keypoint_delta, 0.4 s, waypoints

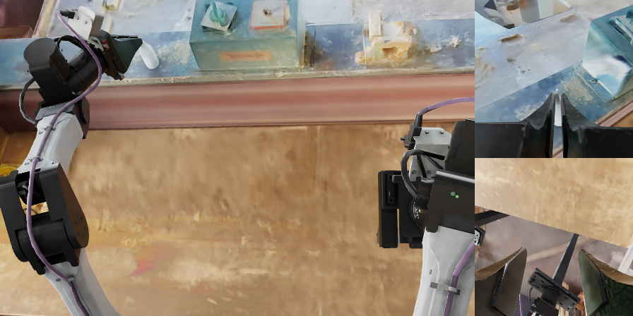R 85 818 356, -28 84 45, 96 29 6, 60. L -359 830 806, 62 3 79, 79 2 -62, 7. Camera 1089, -16 84 52, 98 18 0

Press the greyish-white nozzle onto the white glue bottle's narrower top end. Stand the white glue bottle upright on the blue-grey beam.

R500500500496499500504501500 L501501500531502475468503525
